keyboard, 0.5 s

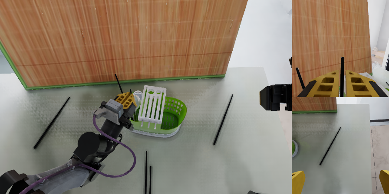R 365 534 263, -1 87 49, 100 -1 4, 93. L -54 602 297, 47 -20 86, 87 -7 -49, 4. Camera 849, -1 90 44, 100 1 0

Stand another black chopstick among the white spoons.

L> r1 s1 x4
